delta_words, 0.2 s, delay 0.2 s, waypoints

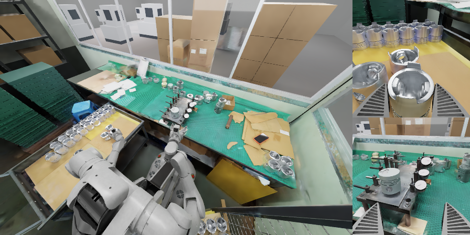R 26 742 538, 19 41 89, 98 0 -21, 113. L -750 1072 690, -63 49 61, 70 1 72, 84. Camera 1157, 0 76 65, 100 0 0

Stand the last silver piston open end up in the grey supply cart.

R right 1 tipaway 0 open 1 L left 3 down 4 away 3 tipaway 1 close 40
